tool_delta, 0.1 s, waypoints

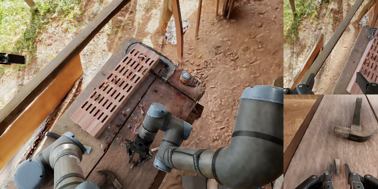R -20 984 46, -33 70 -63, -88 0 47, 31. L -443 591 362, 4 89 45, 100 -2 -5, 88. Camera 1004, 2 93 37, 100 -2 0

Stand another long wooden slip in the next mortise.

R498500504500500500501
